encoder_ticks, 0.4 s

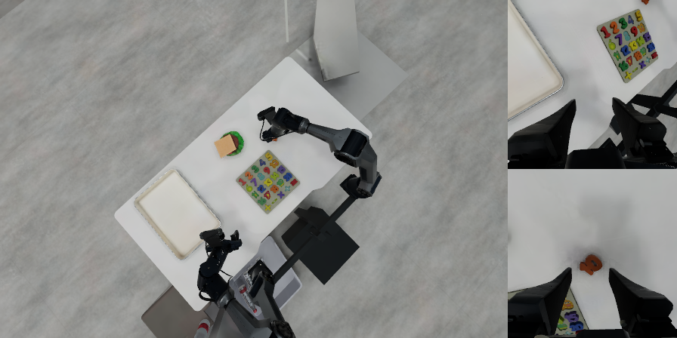R joints 16 127 -99 -1 66 32, 426 -177 42, 0 0 -100, -25 -97 0, 59. L joints 15 77 -40 -32 58 59, 227 269 123, 16 -40 -90, -44 -85 30, 60. Camera 290 79 943, 9 -8 -99, -66 -75 0
2235,3491,922,2034,2803,2411,59,2216,2922,1597,1688,2713,2719,60

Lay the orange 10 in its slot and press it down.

2235,3491,922,2034,2803,2411,60,2285,2904,1623,1666,2745,2755,60
